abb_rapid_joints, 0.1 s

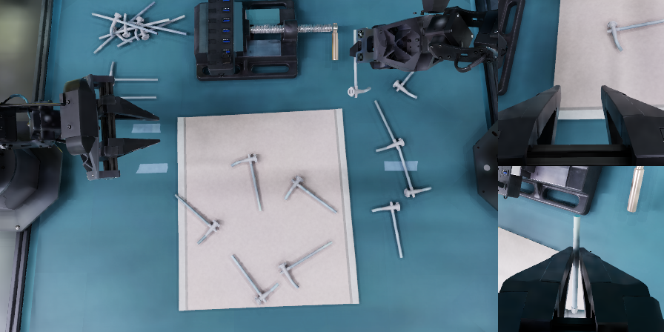R joints -27 -18 47 -2 20 56, 166 -150 151, 30 58 -76, 23 -82 -53, 3. L joints 10 -33 72 3 -7 8, 50 178 127, 15 -82 -55, -98 -6 -17, 29. Camera -159 4 784, 22 3 -97, 0 -100 -3
T_ROB_R: MoveAbsJ [-26.6,-18.4,47.5,-1.5,20.1,56.0], vmax, fine, tool0;
T_ROB_R: g_MoveTo 2.9;
T_ROB_L: MoveAbsJ [10.4,-32.6,71.5,3.2,-6.8,8.1], vmax, fine, tool0;
T_ROB_L: g_MoveTo 29.2;

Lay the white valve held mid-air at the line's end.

T_ROB_R: MoveAbsJ [-21.5,-20.3,51.7,-3.9,9.4,50.6], vmax, fine, tool0;
T_ROB_R: g_MoveTo 0.0;
T_ROB_L: MoveAbsJ [7.8,-22.5,74.8,5.6,-33.4,2.3], vmax, fine, tool0;
T_ROB_L: g_MoveTo 29.7;
